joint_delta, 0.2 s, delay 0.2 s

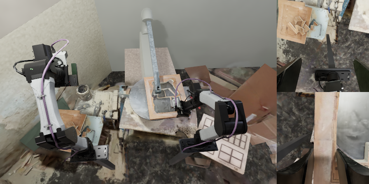R joints 0 84 36 -45 -42 -95, 194 -221 22, -4 68 -74, 100 7 1, 36. L joints 11 85 111 -88 6 10, 272 351 316, 48 -2 -87, -2 -100 1, 87. Camera -172 40 993, 48 -3 -87, -7 -100 -1

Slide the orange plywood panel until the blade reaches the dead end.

R508417455449509514486
